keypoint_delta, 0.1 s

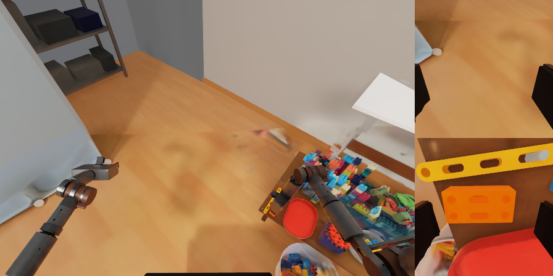R 331 913 371, 0 100 1, 74 0 67, 72. L -461 766 504, -2 67 74, 100 1 1, 72. Base. Camera 1254, 0 75 66, 100 0 0

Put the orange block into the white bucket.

R500512499499499499499499499 L500500500 B500500500
